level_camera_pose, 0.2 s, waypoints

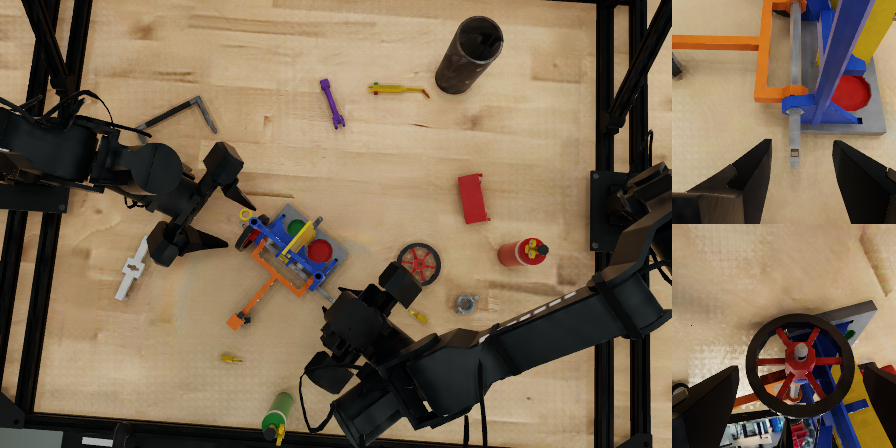R -150 701 86, 66 69 -30, 62 -28 73, 67. L 0 694 -28, -53 72 44, 64 0 77, 31. Camera 756, 0 99 12, 100 0 0
R463675271566569470562472573067 L500674243447572544564500577031

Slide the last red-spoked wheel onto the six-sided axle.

R456672271565570471567464565029 L506671245454580538566502576073
